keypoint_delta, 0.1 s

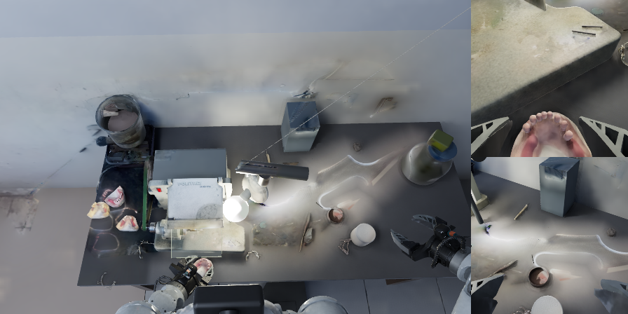R 485 953 239, -42 59 69, 86 1 52, 79. L -117 1207 173, 40 68 61, 83 1 -55, 58. Camera 1251, 0 90 44, 100 0 0

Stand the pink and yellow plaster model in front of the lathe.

L464487485510488506502488511
